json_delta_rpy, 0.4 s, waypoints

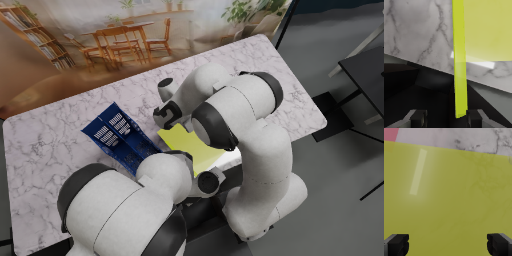R 446 -118 34, -36 -10 -93, -89 -25 37, 76. L 123 -88 46, 1 0 -100, 30 -95 0, 38. Camera 81 -16 986, 33 -14 -93, -38 -92 0

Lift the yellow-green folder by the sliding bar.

{"right": {"position": {"x": -3.3, "y": -4.1, "z": -11.2}, "rotation": {"roll": -0.3, "pitch": 0.2, "yaw": 0.8}, "grip": 1.00}, "left": {"position": {"x": 28.6, "y": -8.8, "z": -11.8}, "rotation": {"roll": -0.2, "pitch": 0.4, "yaw": 1.6}, "grip": 0.46}}
